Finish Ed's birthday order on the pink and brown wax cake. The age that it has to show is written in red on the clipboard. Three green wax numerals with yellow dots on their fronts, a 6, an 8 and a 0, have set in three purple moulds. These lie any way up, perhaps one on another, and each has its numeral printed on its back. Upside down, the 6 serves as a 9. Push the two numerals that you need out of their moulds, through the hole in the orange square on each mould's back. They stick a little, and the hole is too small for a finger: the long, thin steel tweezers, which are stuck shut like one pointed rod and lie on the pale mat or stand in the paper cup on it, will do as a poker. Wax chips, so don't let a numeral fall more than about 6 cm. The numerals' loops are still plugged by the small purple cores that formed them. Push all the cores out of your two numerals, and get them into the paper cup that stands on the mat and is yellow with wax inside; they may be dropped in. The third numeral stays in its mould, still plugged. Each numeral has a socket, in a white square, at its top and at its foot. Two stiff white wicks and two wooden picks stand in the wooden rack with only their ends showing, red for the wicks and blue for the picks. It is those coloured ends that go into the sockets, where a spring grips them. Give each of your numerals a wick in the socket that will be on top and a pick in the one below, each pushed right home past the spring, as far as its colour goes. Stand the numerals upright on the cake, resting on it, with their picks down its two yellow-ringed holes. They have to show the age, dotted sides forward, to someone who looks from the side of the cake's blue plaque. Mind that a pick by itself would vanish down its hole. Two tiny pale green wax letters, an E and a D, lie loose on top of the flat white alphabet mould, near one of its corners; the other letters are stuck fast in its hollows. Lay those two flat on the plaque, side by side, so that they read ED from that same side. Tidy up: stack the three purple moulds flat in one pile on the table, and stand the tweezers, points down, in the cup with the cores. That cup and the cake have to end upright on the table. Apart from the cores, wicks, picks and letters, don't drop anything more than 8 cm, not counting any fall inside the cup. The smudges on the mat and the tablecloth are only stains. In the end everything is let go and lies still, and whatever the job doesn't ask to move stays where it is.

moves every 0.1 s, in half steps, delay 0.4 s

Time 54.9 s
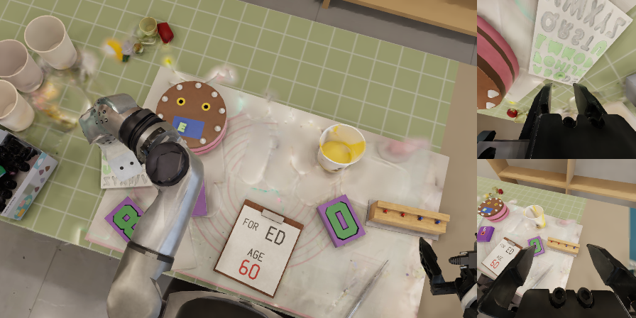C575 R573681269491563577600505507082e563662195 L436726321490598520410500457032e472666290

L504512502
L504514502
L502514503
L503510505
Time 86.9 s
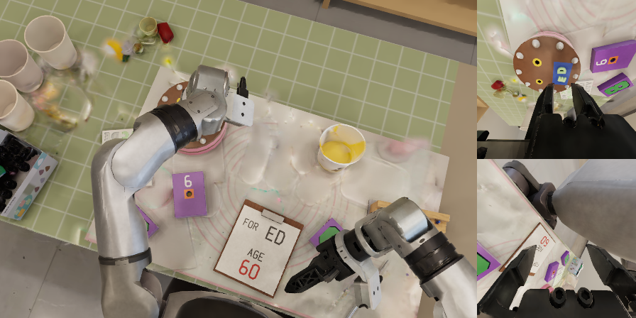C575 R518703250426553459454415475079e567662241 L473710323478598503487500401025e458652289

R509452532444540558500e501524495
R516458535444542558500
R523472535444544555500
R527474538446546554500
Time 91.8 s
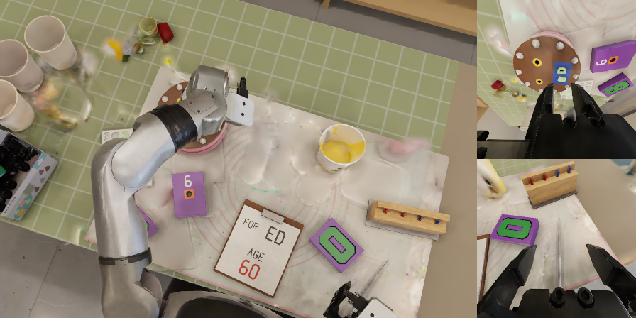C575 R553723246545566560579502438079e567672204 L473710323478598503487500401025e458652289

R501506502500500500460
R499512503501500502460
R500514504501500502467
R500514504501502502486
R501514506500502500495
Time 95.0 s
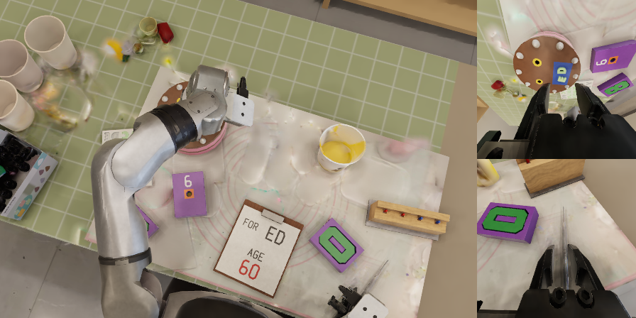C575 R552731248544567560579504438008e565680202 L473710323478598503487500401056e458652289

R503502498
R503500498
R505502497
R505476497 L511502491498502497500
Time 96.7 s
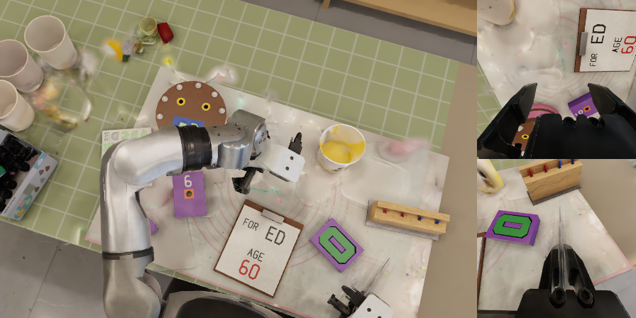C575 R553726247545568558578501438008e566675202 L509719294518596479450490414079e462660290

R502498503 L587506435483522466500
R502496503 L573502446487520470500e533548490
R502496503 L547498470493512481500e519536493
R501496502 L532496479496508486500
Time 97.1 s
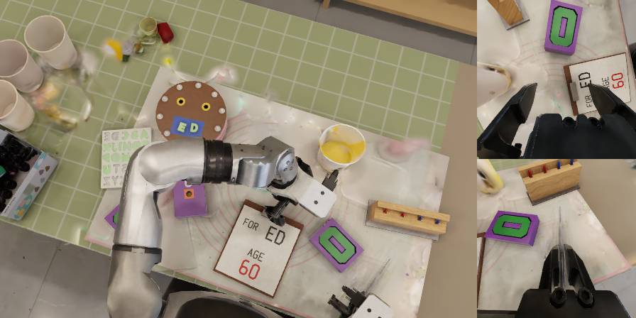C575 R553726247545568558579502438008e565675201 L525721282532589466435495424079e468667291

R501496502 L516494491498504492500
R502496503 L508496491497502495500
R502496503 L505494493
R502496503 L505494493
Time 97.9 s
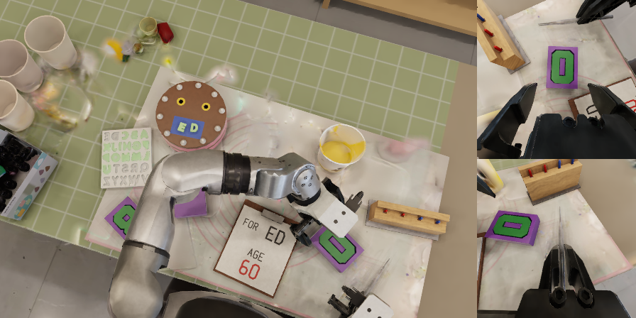C575 R553726247544568558579502438008e565675201 L535722275540582459429500430079e473674289

R502496503 L503496494
R502496503 L503496494
L503496494
R501496502 L502496492
L502496492
R502496503 L503496494
R502496503 L502496492
R502496503 L502496492
R501496502 L503496494
R502496503 L503496494
R502496503 L503496494
R502496503 L503496494
L504496491
L503496494
R501496502 L501498495
R501496502 L501498495
R501496502 L501498495
R502496503 L504520491499504498500
R502496503 L507542489
R502498503 L507546492
L506538494
L504526495
L503520494
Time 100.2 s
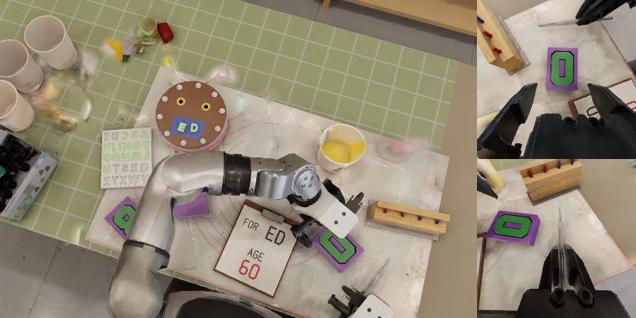C575 R553726247544568558579502438008e565675201 L536725273540581457428499431079e474676289

L501512495
L501506495
L501502495
L501500495
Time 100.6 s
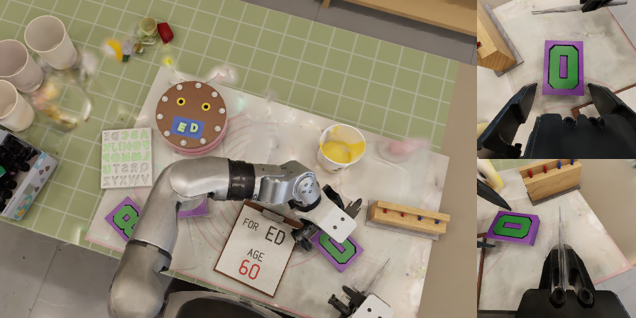C575 R553726248544568559579502438008e565675201 L536731273541581458428500430079e475680288

L500500493
L500500493
L500500493
L500500493
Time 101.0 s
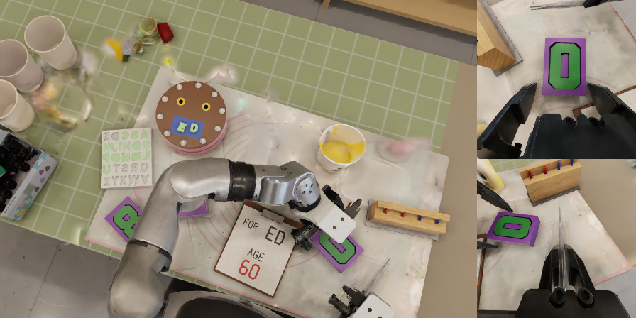C575 R553726248545568559578502438008e565675201 L537731274541581458428500430079e475680287

L500500493
L500500493
L500500493
L500500496
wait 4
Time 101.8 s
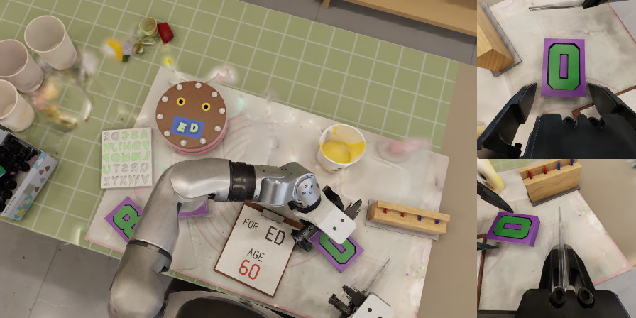C575 R553726248545568559578502438008e565675201 L537731273540581458428500431079e475680287

L500500500502502499460
L500500500502500499460
L500500500500500500460
L500500500500500500460
L500500500500500500460
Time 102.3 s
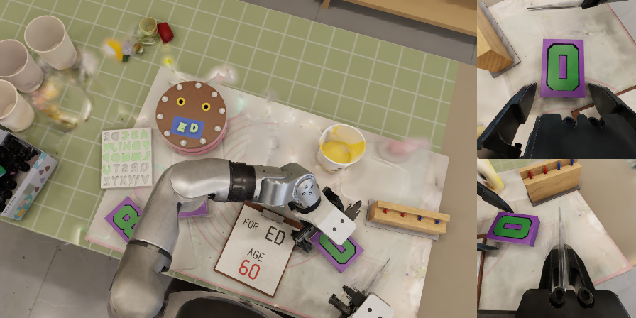C575 R553726248545568559578502438008e565675201 L537732273540581458428500431067e475680287

L501500502500500500460
L500492500
L500484500
L499458505508506493490
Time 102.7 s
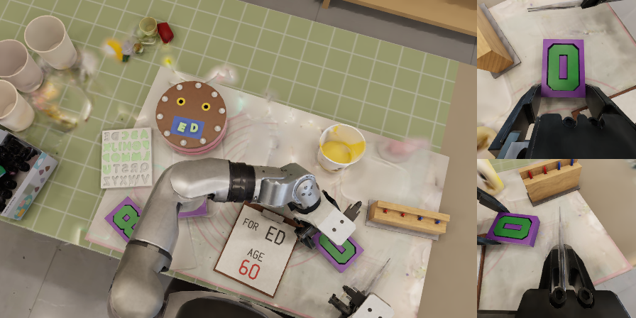C575 R553726248545568559578502438008e565675201 L537731273541581458427501431060e475680288

L500434507514514488490
L495422512531532473490
L492424514544546461490
L489430520555554452490
L490436519559558450490
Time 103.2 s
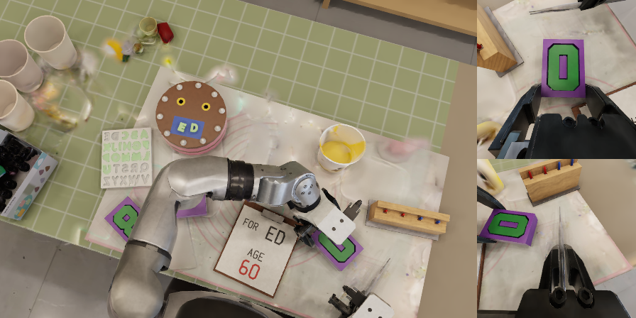C575 R553726248545568559578502438008e565675201 L536725275542582462424508435060e471676289

R498496504504494500493 L489446518560560452490e446492503
R494492510510488497493 L490452519561560451490e450502501
R487482526523472489493e494496485 L491454521561558451490
R480478537532458484493e494498485 L491456524563558449490
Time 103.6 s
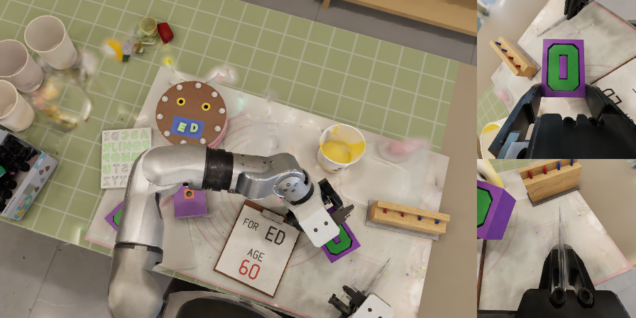C575 R553725248544567559579502438008e565674201 L533714279553580473417545467060e463671291

R475468552543442475493 L490466522560558452490
R470460559549432469493 L487474521560558452490
R464462553547430461493 L486482527560556452490
R461462548547430457493 L485486525560556452490
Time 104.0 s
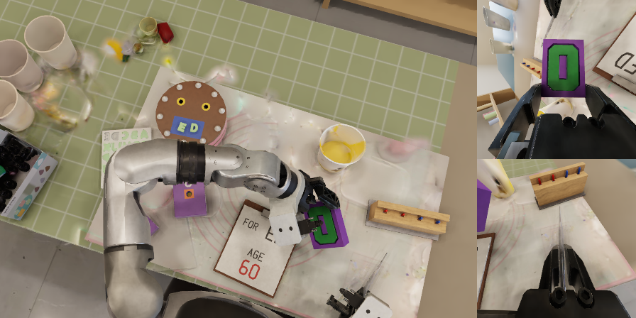C575 R551724250539559570586504449008e565674200 L531708283566572480428568509060e456670291

R462468543541430451493 L484490528561554453490e481528495
R464472537538432446493 L483494531561554453490e483532494
R465478532531438438493 L484498532562554452490
R467482531531442434493 L483500535566554450490
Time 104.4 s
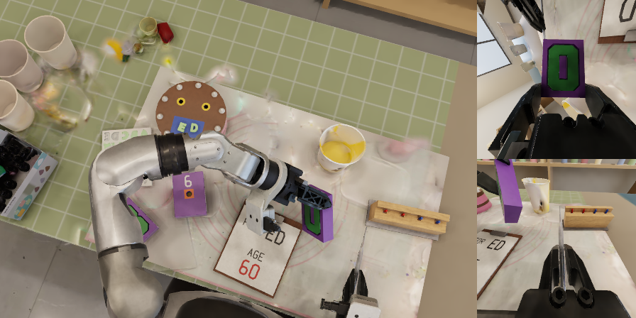C575 R546717260514530594599493487008e565674200 L528706287578558477461574555060e450672290

R473490529527448427493 L484510532565554448490
R480494530524454421493 L484518532563554449490
R489498532521462416493e505486509 L484528528559550454490
R493498536522468414493e504484507 L481532527557546458490
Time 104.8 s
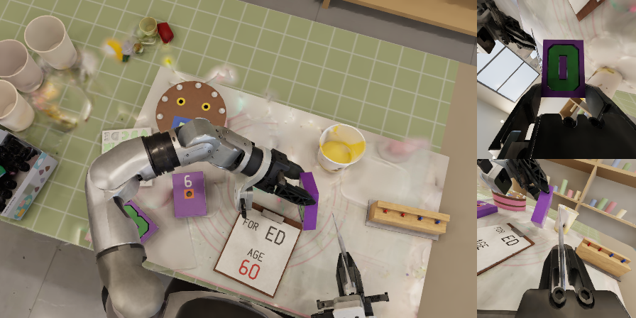C575 R539713266482511598589459520008e566674203 L525707291584545468502555583060e448677289

R503494542522478411493 L483526522544534468490
R510492545523486408493 L485520518533526476490
R524486542521496412493 L490508515521514485490
R533482541521502416493 L494504510516508491490
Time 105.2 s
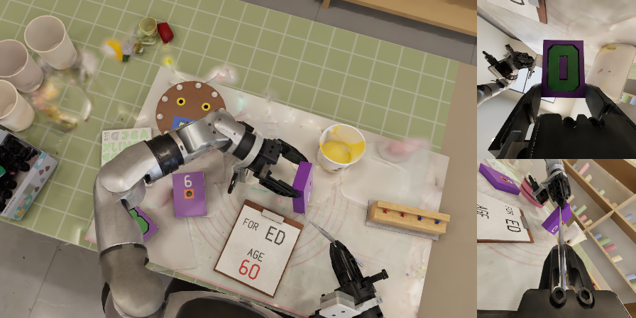C575 R535714270463513592553422532008e568672206 L523711296583533455540520589060e451682289

R536478535519506429493 L495500507509502495490
R532476532519508441493
R525480523515506461493 L500498504e507484505
R517482518511504475493 Le508482507
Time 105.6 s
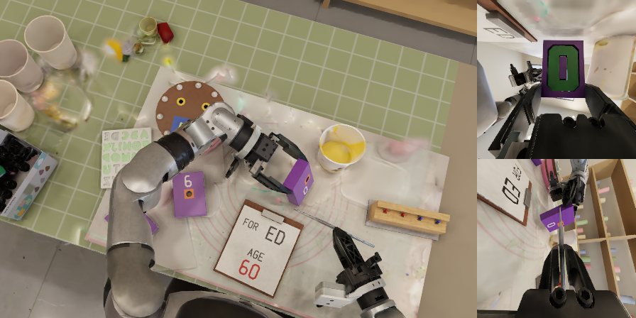C575 R538714276466524591504404527008e568669207 L521714298581531450552502585060e456685289

R510486513509502488493 L502496503
R506488510508502493493 L502496503
R502490508505500497493 L503494505
R502490508 L501492506
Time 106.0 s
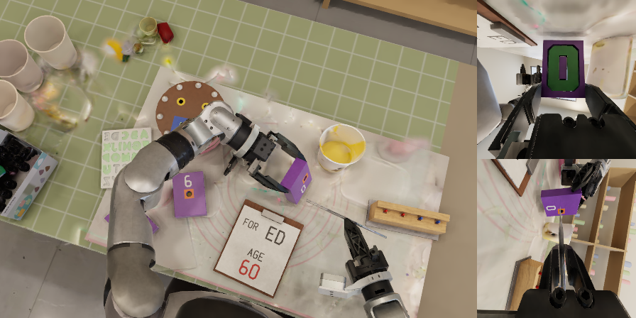C575 R542713279475526593479405521008e568668208 L521715298580532449554501584060e457684289

R501490506 L502490508
R501490506 L501490506
R502490508 L502492508
R502490508 L502492508
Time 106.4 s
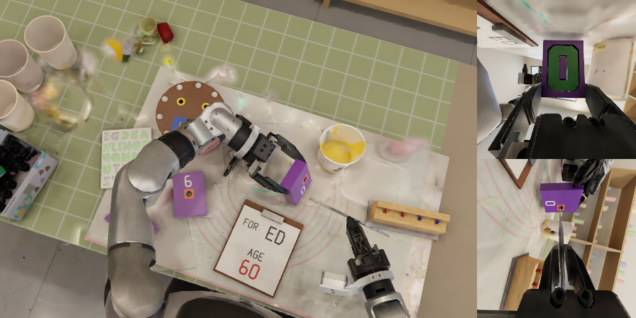C575 R543712279476526594477405520008e568668208 L521715297580532449553501585060e457683289

R502490508 L504492507
R502490508 L503492505
R502490508 L503492505
R501492506 L503492505
R502496503 L501492506
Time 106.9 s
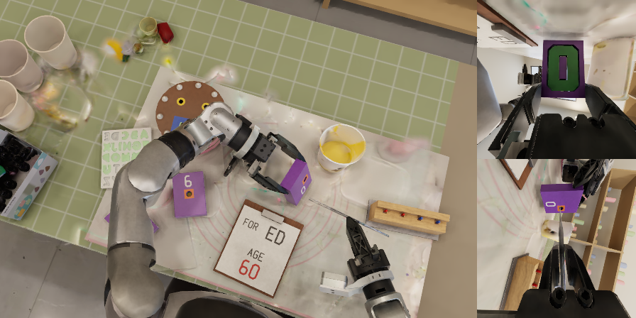C575 R542712279476526593477405520008e568668208 L521715298580532449553501585060e457683289

L501492506
L501492506
R503498512502502499493 L501492506
R504498523503504501493 L502492508
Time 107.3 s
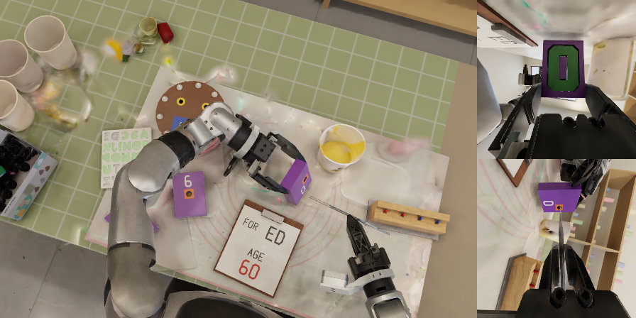C575 R543711280475525594476405519008e568668208 L521715297580532449553501585060e457683289

R504500519 L502492508
R506502518 L501494506
R506502518502504499493 L503494505
R505502520 L502494503e507484505
R505502513 L502494503e509484504
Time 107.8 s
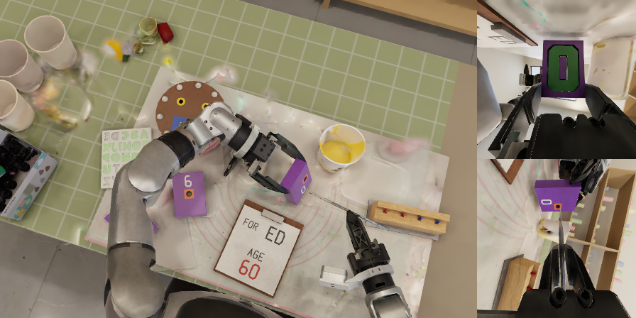C575 R542711282476523594477404518008e569670208 L521715298580531449553501585060e457683289

R506502510 L500496504
R503502510
R503500512 L502496503
R504500514500502500493 L502496503
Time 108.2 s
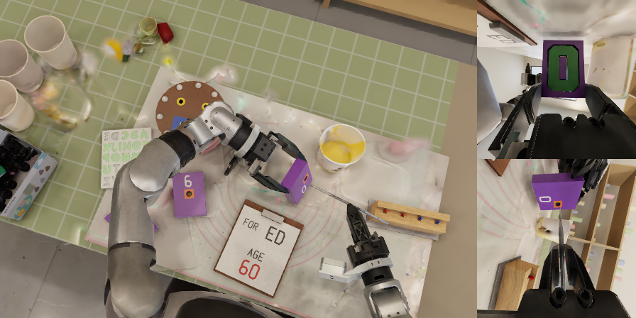C575 R543711285478523595478404518008e569672209 L521714298580532449553500585060e458682290

R503500512 L502496503
R502500508 L502494503
R503500505 L502496503
L502496503
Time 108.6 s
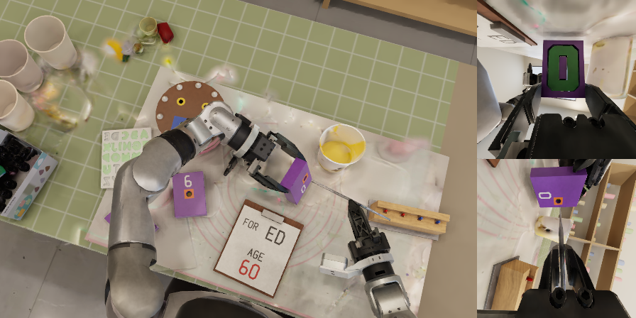C575 R544711287478523595477404518008e569673210 L521715298580531449553501585060e458681290

L503496505
L503494505
L503494505
L501496506
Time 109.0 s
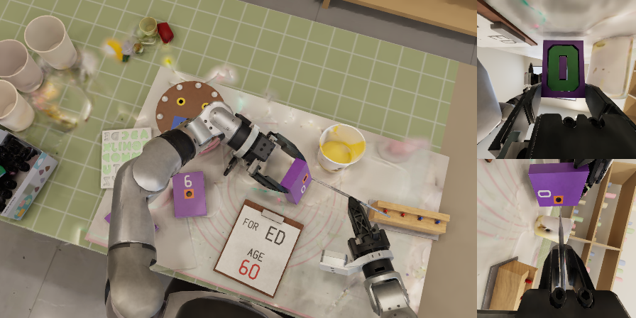C575 R544712288479523595477404518008e569674210 L521715298580531449553501585060e458681290

L501496506
L501496506
L500496504
L502494503
L502496503
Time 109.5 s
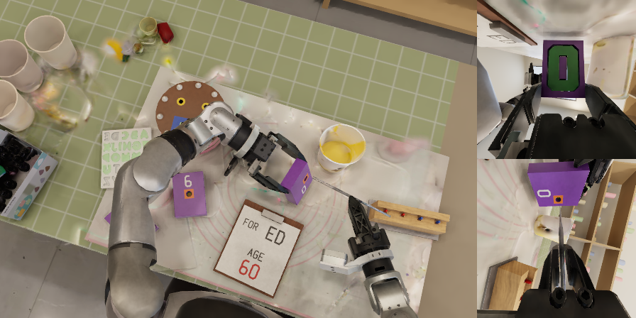C575 R544712288479523595477404518008e569674210 L521715298580531449553501585060e458681290

L500496504
L500496504
L502496503
L502496503
L502496503
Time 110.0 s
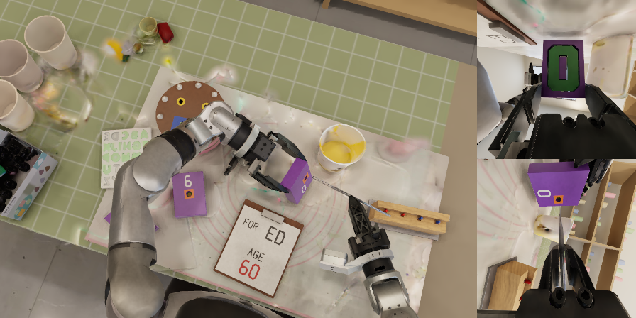C575 R544712288479523595477404518008e569674210 L521715298580531449553501585060e458681290

L500498504
L501498502
L500496504
L501496502
L500496504
L500498504
L502498503
L502498503
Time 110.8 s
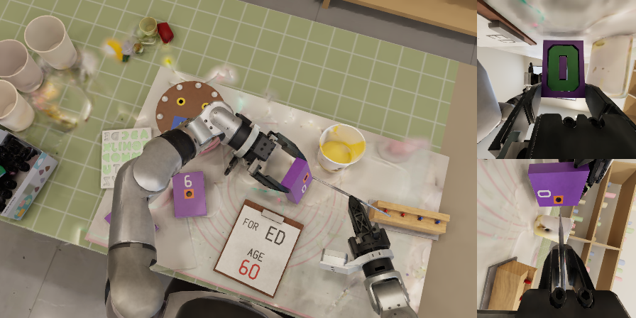C575 R544712288479523595477404518008e569674210 L521714298581531450553501585060e459681290

L501496502
L501496502
hold
L500498504
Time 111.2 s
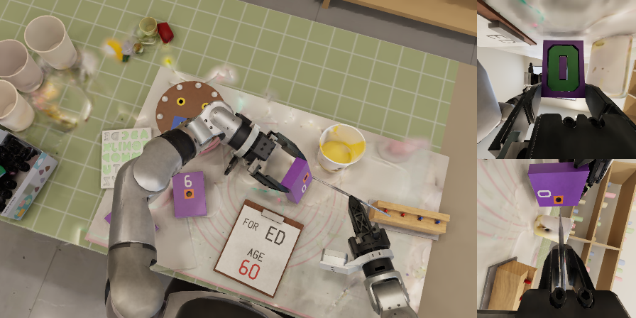C575 R544712288479523595477404518008e569674210 L521715298581531450553501585060e459681290

L500498504
L500498504
L499498503
L499498503
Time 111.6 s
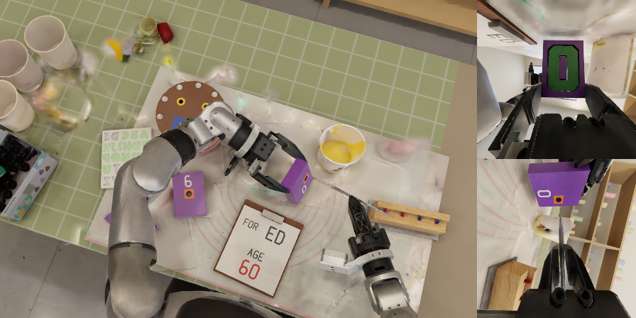C575 R544712288479523595477404518008e569674210 L521714298580531449553501585060e458681290

R495504499 L501496502
R490506499 L502498503
R488508500 L500498504
R487508501 L500498504
R486506504 L499496503
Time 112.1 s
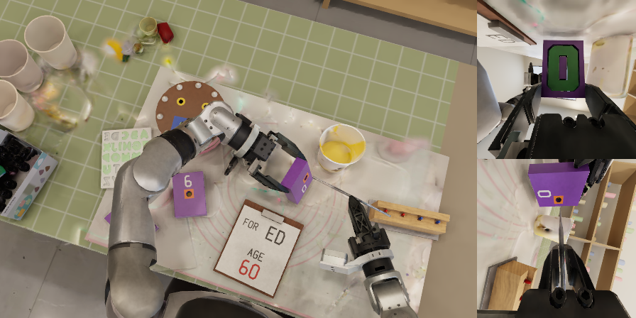C575 R544712288479523595478404518008e569675210 L521714298581531450553501585060e459681290

R484506505 L499496503
R482506506 L499498503
R488506503 L502498503
R490504499 L503496501
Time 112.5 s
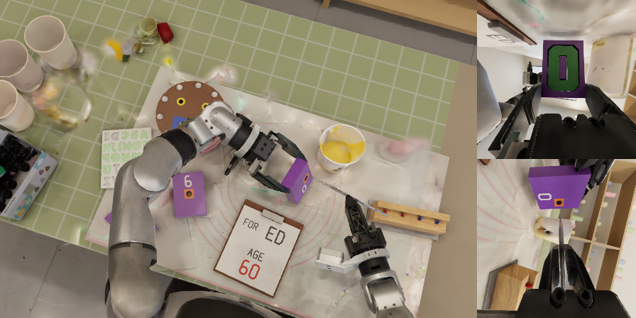C575 R542713289479522595478404518008e568677211 L521714298581531450553501585060e458681290

R494504497 L503496498
R494502497 L503496498
R494502497 L503496498
R494502497 L503496498
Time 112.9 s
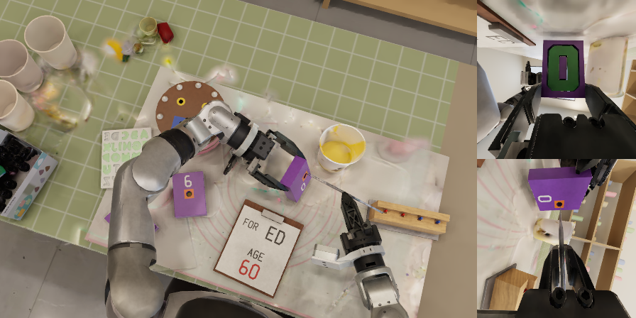C575 R541713290480522596477404518008e568679211 L521715299581532451552501586060e458681290

R494502497 L502496496
R494502497 L503496498
R494502497 L503496498
R495502499 L503496498
R495502499 L503496498
R495502499 L503496498
R496502498 L504496500
R496502498 L503494498
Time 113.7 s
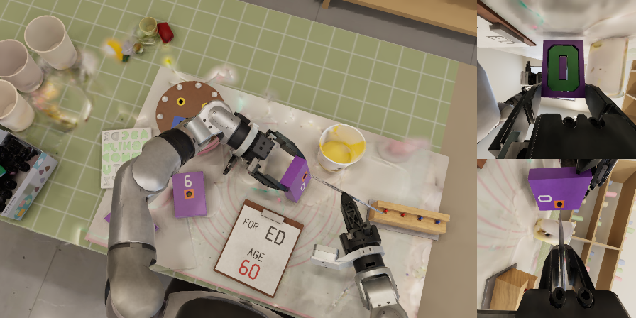C575 R541713290480522595477404518008e568679211 L521715299581532451552501585060e458681290

R496502498 L503494498
R496502498 L503494498
R496502498 L504496500
L504496500
L504496500
R502500496500496500493 L506494499
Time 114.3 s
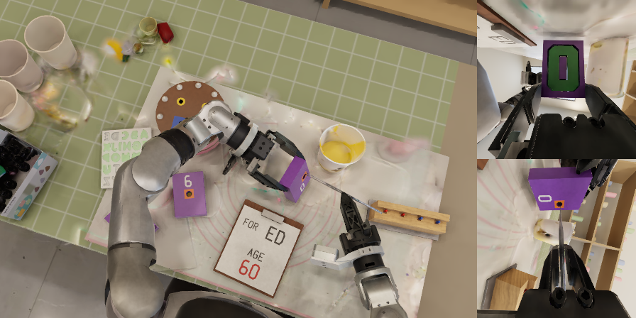C575 R541713290480522595477404518008e568679211 L520715299581532450552501585060e458681290

R508498493 L506494499
R512498493 L504494500
R517496497502502503493 L504494500
R517496502 L504494502
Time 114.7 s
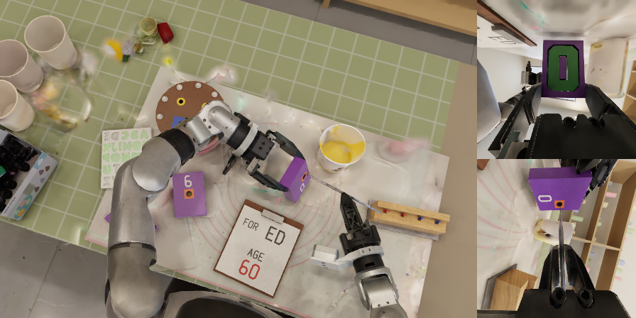C575 R541713290480523595477404518008e568679211 L520715298580532450553501585060e458681290

R514498504 L502496503
R512498505 L502496503
R511498503 L502496503
R511496503 L502496503
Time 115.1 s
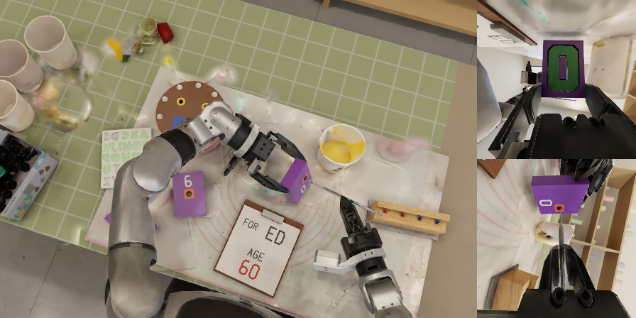C575 R541713288476522594478404517008e568677211 L521715298580531449553501585060e458681290

R509496504 L502496503
R509496504 L502496503
R511496503 L502496503
R511496503 L502496503
R509496504 L502496503
R509496504 L502496503
R509496504 L501498502
R509496504
R509496504
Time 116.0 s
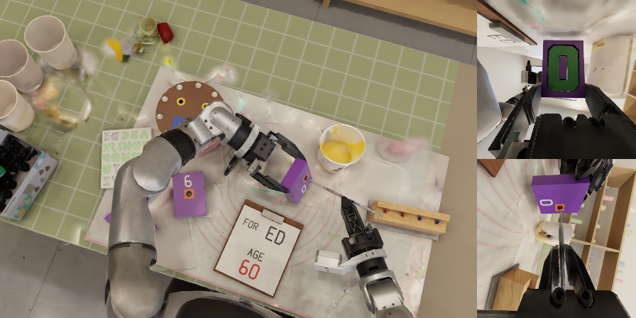C575 R541713288476522594478404517008e568677211 L521714298581531450553501585060e458681290

R509498504
R505498501
R505500501
hold
